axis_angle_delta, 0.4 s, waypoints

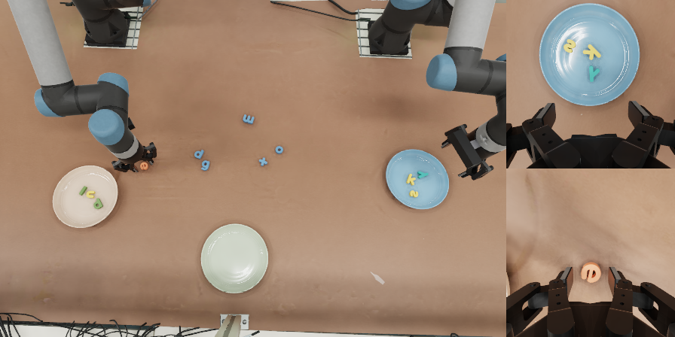R 538 -319 24, 0 0 -100, -52 85 0, 43. L 534 609 152, 0 1 -100, -92 -38 0, 85. Camera 873 43 1032, -31 0 -95, -3 100 1

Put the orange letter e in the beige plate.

right position: -0.1 0.0 -0.1; rotation: 0.04 1.00 -0.06 0.3; gripper: 0.3
left rotation: -0.78 -0.23 -0.59 0.4; gripper: 8.5
